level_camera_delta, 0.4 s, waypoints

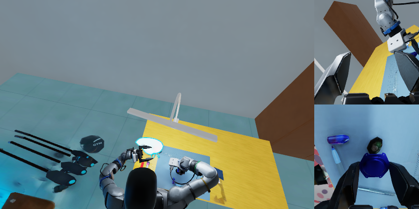R 175 1017 246, -5 100 -4, 33 5 94, 42. L -24 881 314, 96 -27 -1, 16 59 -80, 63. Camera 1079, 1 78 62, 100 -2 0

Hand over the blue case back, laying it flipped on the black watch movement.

R510505496503493493458 L500500500500500500501
